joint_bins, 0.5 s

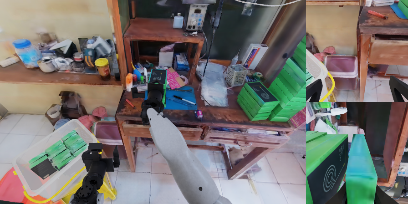R joints -18 2 32 94 99 -39 33, 705 29 169, 98 -12 -13, 13 -1 99, 25. L joints -30 4 3 -126 4 26 0, 453 249 26, 94 0 -34, 0 -100 0, 89. Torso joints -345. Base. Camera 158 58 629, 68 -1 -73, -1 -100 1

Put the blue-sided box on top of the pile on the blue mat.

119 131 125 130 135 132 180 161 128 128 128 128 128 128 128 253 128 128 128 128
